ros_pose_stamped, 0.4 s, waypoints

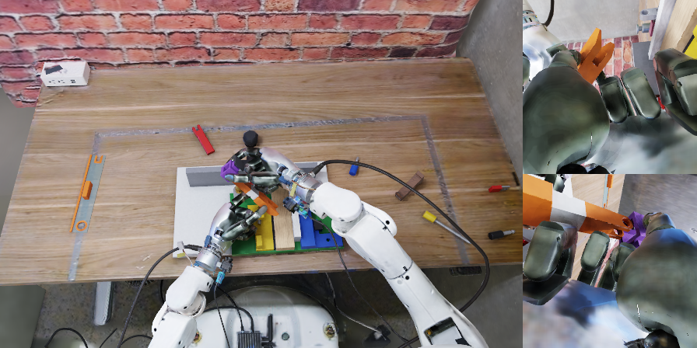R 487 72 257, 7 100 5, -89 4 46, 30, tips 41 -141 240, 42 -183 241, 32 -140 150, 53 -143 142, 67 -149 120. L 442 -5 173, 24 -87 44, 88 0 -48, 27, tips -6 148 237, -7 189 237, 4 149 142, 22 154 132, 41 162 118. Camera 0 22 1123, 48 -2 -88, -5 -100 0
right_pose: {position: {x: 0.4875, y: 0.0717, z: 0.2571}, orientation: {x: -0.338, y: 0.600, z: 0.605, w: 0.400}}
right_gripper: {position: 0.0302}
right_thumb: {thumb_x: 0.0412, thumb_y: -0.1409, thumb_z: 0.2396}
right_index: {index_x: 0.0420, index_y: -0.1832, index_z: 0.2411}
right_middle: {middle_x: 0.0316, middle_y: -0.1403, middle_z: 0.1500}
right_ring: {ring_x: 0.0532, ring_y: -0.1434, ring_z: 0.1423}
right_little: {little_x: 0.0670, little_y: -0.1492, little_z: 0.1197}
left_pose: {position: {x: 0.4417, y: -0.0048, z: 0.1734}, orientation: {x: 0.193, y: 0.493, z: -0.681, w: 0.506}}
left_gripper: {position: 0.0270}
left_thumb: {thumb_x: -0.0059, thumb_y: 0.1484, thumb_z: 0.2368}
left_index: {index_x: -0.0072, index_y: 0.1893, index_z: 0.2369}
left_middle: {middle_x: 0.0041, middle_y: 0.1491, middle_z: 0.1420}
left_ring: {ring_x: 0.0221, ring_y: 0.1536, ring_z: 0.1324}
left_little: {little_x: 0.0408, little_y: 0.1621, little_z: 0.1180}

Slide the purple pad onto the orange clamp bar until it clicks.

right_pose: {position: {x: 0.4882, y: 0.0785, z: 0.2555}, orientation: {x: -0.341, y: 0.601, z: 0.608, w: 0.391}}
right_gripper: {position: 0.0000}
right_thumb: {thumb_x: 0.0411, thumb_y: -0.1403, thumb_z: 0.2398}
right_index: {index_x: 0.0421, index_y: -0.1831, index_z: 0.2410}
left_pose: {position: {x: 0.4425, y: -0.0042, z: 0.1725}, orientation: {x: 0.194, y: 0.493, z: -0.681, w: 0.506}}
left_gripper: {position: 0.0000}
left_thumb: {thumb_x: -0.0060, thumb_y: 0.1484, thumb_z: 0.2368}
left_index: {index_x: -0.0071, index_y: 0.1890, index_z: 0.2368}
left_ring: {ring_x: 0.0221, ring_y: 0.1535, ring_z: 0.1325}
